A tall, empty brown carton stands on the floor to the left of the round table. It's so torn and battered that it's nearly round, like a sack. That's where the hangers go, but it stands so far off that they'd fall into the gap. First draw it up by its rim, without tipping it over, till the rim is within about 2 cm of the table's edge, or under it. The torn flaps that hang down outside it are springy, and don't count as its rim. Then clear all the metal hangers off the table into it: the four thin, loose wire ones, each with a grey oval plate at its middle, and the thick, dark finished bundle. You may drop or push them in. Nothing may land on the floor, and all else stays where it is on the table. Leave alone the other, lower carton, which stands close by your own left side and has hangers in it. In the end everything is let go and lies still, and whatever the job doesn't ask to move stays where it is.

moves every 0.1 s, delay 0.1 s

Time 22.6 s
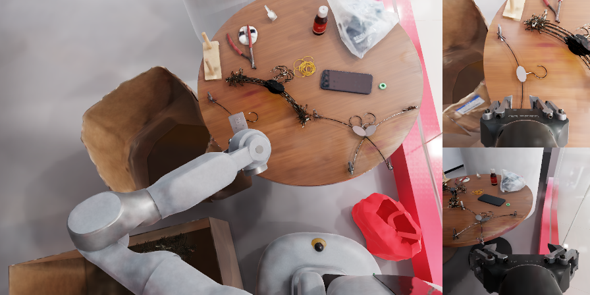C572 R642713281480561576596499526102e632671136 L485741331488591540595499532036e424637251

L497524510
L494512507e503510501
L496505503e501507499
L498500501
L498500501
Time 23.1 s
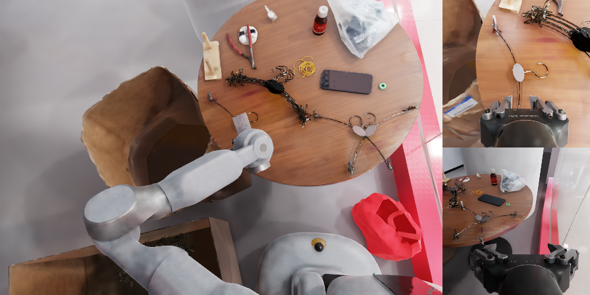C572 R642713281480561576596499526102e632671136 L486749334487591539594499533036e427642254

L498500501
L498500501
L498500501
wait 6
L497510504500501500500
L495520507500503500500
L494521505
L496516504
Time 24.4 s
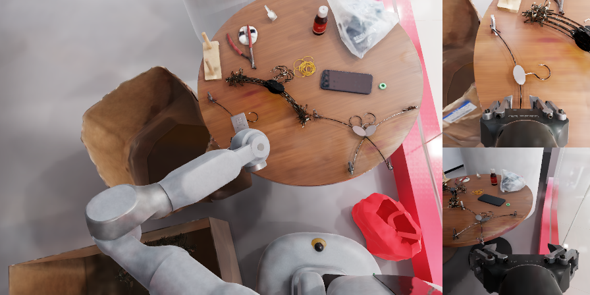C572 R642713281480561576596499526102e632671136 L484753336488591540595499531036e428643254

L500507503499500500465
L501503500499500500465
L498503497499500501475
L499502498500500500495
L500502498
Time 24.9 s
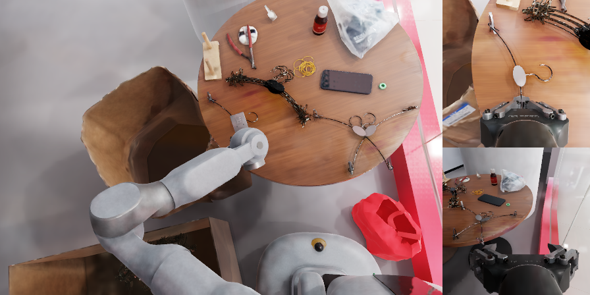C572 R642713281480561576596499526102e632671136 L484756338488591540595499530003e429644255

L500502498
L500502498
L500490496
L500477494
L502459496
L504448497
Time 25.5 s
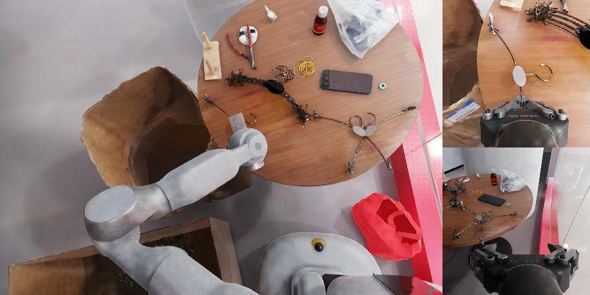C572 R642713281480561576596499526102e632671136 L482751335487591539595500531003e427642253

L504456498e491492487
L505467499e494497490
L504484498
L502493501
L501497502
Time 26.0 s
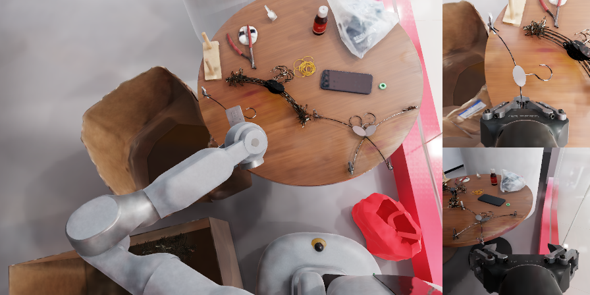C572 R642713281480561576596499526102e632671136 L483736334488591539595499531003e423638249

L501497502
L501497502
L501497502
L501498502
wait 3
L489497501
L478495503
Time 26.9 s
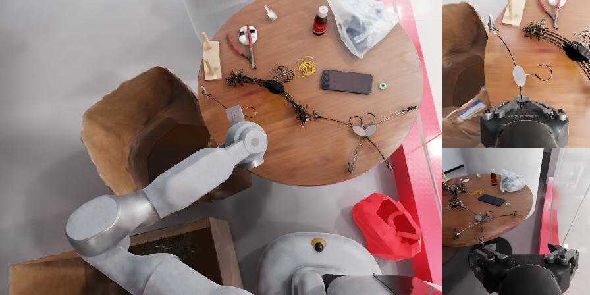C572 R642713281480561576596499526102e632671136 L483735334489591540595499530003e423638247

L460491505501500501499
L450488507
L438488508501500501499
L435490509
L431496508502499501499
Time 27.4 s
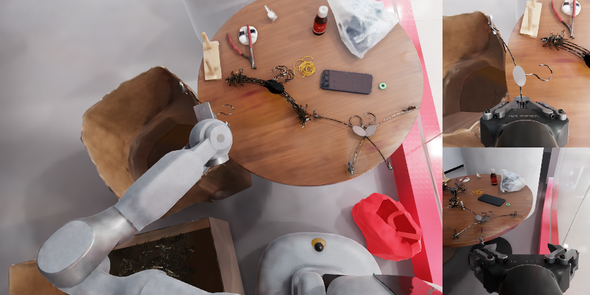C572 R642713281480561576596499526102e632671136 L461730336489591541596499528003e417631236

L432499509
L431506506
L430511506500499501499
L429516505
L430518505
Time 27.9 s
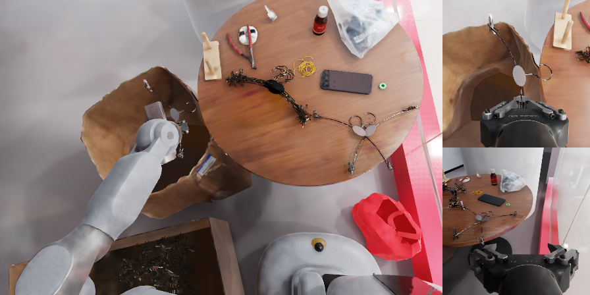C572 R642713281480561576596499526102e632671136 L430731340490590543596498527003e414627226

L430519504
L430519504
L436518504
L441516503
L457512502500499501534e503512508
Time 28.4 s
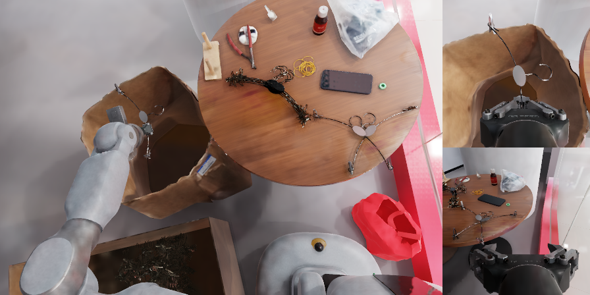C572 R642713281480561576596499526102e632671136 L399739343489590543596498527003e415628228

L468509500500499501534e502511505
L485505500500499500528
L494503499499500501509
hold
hold
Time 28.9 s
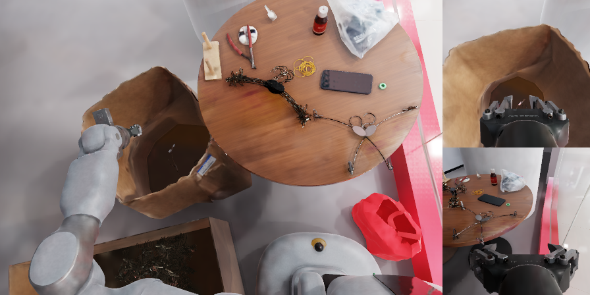C572 R642713281480561576596499526102e632671136 L389742343488590543596499528035e416632230

hold
hold
hold
hold
hold
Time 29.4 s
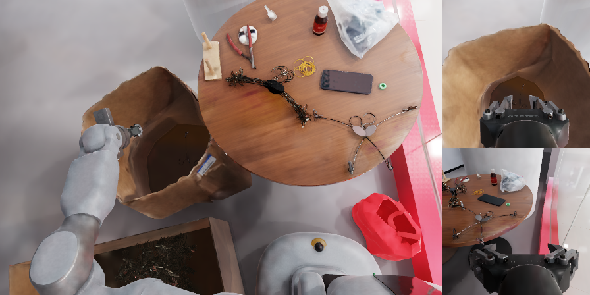C572 R642713281480561576596499526102e632671136 L389742343488590542596500528035e416632231

hold
hold
L512497501500499500515
L525495502500497500515
L548490505500497499511
